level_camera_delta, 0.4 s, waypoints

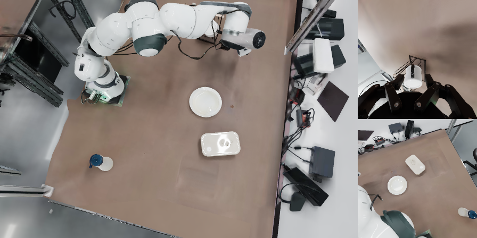R 250 1071 845, -24 73 64, -36 55 -75, 63. Camera 1229, 0 95 31, 100 0 0

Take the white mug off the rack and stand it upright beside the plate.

R503494505505500500499
